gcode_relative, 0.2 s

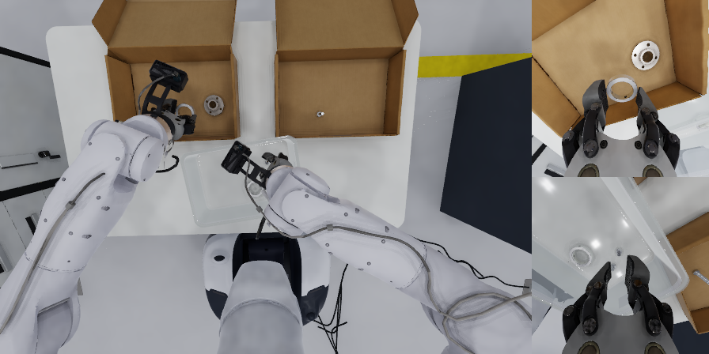R 452 -36 77, 14 20 -97, 83 -56 0, 22. L 589 169 78, 30 -13 -95, -41 -91 0, 47. Camera 546 -31 710, -19 0 -98, -3 -100 1

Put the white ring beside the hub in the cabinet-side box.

T1 G91 G1 X-1.1 Y0.6 Z-3.1 A0.0 B-0.1 C0.7 S22.0
T2 G91 G1 X0.9 Y0.8 Z-4.1 A-0.4 B-0.1 C0.8 S0.8
